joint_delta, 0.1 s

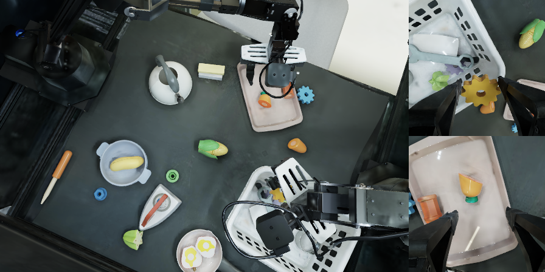R joints 25 42 -30 -21 80 101, -168 41 69, 33 12 -93, 34 -94 0, 57. L joints 19 -12 28 0 58 -37, 104 152 174, 8 -26 -96, -57 -80 17, 46. Camera 151 0 756, -17 -7 -98, -40 92 1

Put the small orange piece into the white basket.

R496508474506504505499 L616538468503499447454
